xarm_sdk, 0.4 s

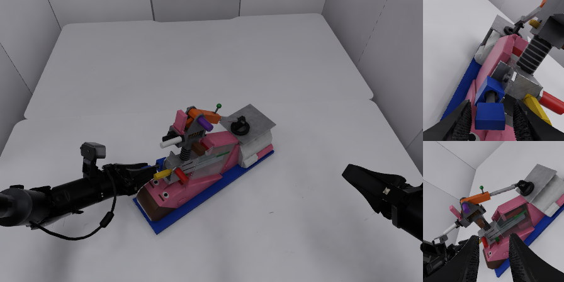R 224 -198 321, 83 48 -28, 13 -66 -74, 25. L 388 152 135, 51 -80 -31, -64 -60 49, 35. Camera 7 37 688, 63 -5 -77, -8 -100 0
right.set_servo_cartesian([224.3, -197.6, 320.9, -110.6, -37.8, -47.2])
right.set_gripper_position(215)
left.set_servo_cartesian([388.0, 151.8, 135.4, 122.6, -54.8, 5.1])
left.set_gripper_position(292)

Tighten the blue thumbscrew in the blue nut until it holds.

right.set_servo_cartesian([224.2, -197.5, 320.7, -110.5, -37.7, -47.2])
right.set_gripper_position(214)
left.set_servo_cartesian([389.2, 152.8, 135.1, 123.5, -55.6, 4.3])
left.set_gripper_position(0)
